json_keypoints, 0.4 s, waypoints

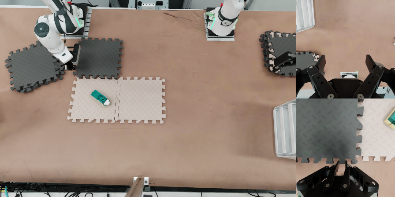R 320 -454 35, -1 0 -100, 100 -1 -1, 26. L 549 547 442, -3 -1 -100, -4 -100 1, 88. Camera 872 45 1041, -32 -2 -95, -2 100 -1
{"right": {"points": [321.5, -454.3, 154.6, 297.4, -453.8, 34.8, 343.3, -454.4, 34.4]}, "left": {"points": [552.6, 547.5, 562.1, 547.1, 492.9, 442.5, 551.6, 600.4, 441.7]}}

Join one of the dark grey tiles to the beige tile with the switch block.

{"right": {"points": [321.2, -454.7, 142.6, 310.1, -454.0, 22.7, 330.5, -454.3, 22.5]}, "left": {"points": [552.6, 547.5, 562.1, 547.0, 492.9, 442.6, 551.6, 600.4, 441.7]}}
